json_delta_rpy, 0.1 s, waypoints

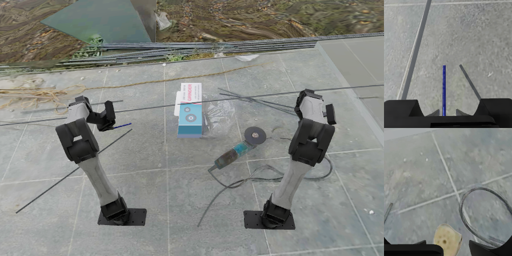R 369 -528 82, -15 -63 -77, -97 23 0, 74. L 441 450 39, 39 -47 -79, -91 -33 -25, 29. Camera -198 -22 946, 57 4 -82, 3 -100 -3

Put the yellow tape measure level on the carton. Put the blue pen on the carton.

{"right": {"position": {"x": 1.1, "y": -1.8, "z": -38.0}, "rotation": {"roll": -0.1, "pitch": -0.1, "yaw": 1.0}}, "left": {"position": {"x": 17.3, "y": -10.5, "z": -17.9}, "rotation": {"roll": 0.9, "pitch": -1.5, "yaw": -0.5}, "grip": 0.40}}
